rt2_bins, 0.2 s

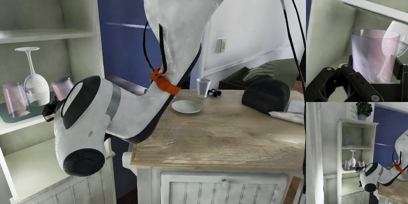R 676 218 260, 92 -39 1, 38 88 -28, 61. Camera 87 479 496, 61 -68 -40, -74 -67 0

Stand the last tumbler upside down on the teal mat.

0 145 120 128 149 119 127 195
